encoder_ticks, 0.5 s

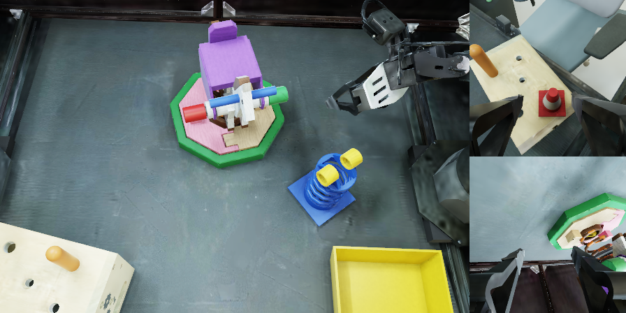R joints -41 -29 65 33 16 -14, 155 -228 104, 30 58 -76, -64 71 29, 58. L joints -43 -63 56 -7 48 9, -160 325 227, -58 -47 -66, -64 77 0, 47. Camera -261 -11 699, 44 -4 -90, 1 -100 5
1582,1719,2783,2424,2235,1885,58,1556,1335,2686,1969,2597,2148,47

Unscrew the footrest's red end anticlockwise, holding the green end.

1551,1747,2712,2636,2346,1449,54,1645,1186,2773,1987,2440,2250,48
